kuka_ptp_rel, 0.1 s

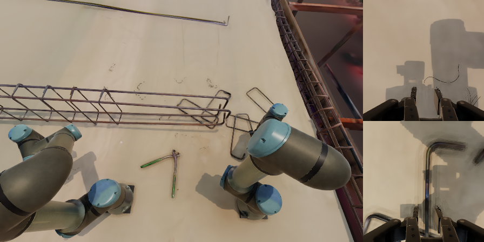R joints 58 -88 139 -141 -91 -38, 376 -429 20, 0 0 -100, -12 99 0, 28. L joints 131 -93 135 -133 -90 -83, 192 691 61, 0 0 -100, -83 -56 0, 30. Camera -108 21 1030, 50 1 -86, 4 -100 1

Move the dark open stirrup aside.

R: PTP_REL {A1 -0.01, A2 0.17, A3 0.07, A4 -0.24, A5 0.00, A6 -0.01}
L: GRIP(29.7)
